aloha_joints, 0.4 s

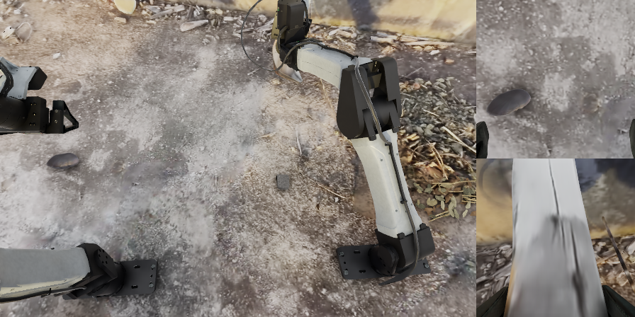R joints 17 151 127 9 33 14, 701 -193 152, 93 -29 -23, -31 -95 -8, 61. L joints 25 84 75 -60 11 26, 312 420 190, 40 -3 -92, -5 -100 1, 97. Camera -22 23 617, 46 -2 -89, -6 -100 -1
[0.434, 1.459, 1.310, -1.050, 0.195, 0.448, 0.99, 0.291, 2.630, 2.208, 0.151, 0.579, 0.236, 0.62]

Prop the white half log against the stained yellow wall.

[0.434, 1.459, 1.310, -1.050, 0.195, 0.448, 1.00, 0.276, 2.744, 2.307, 0.169, 0.564, 0.229, 0.20]
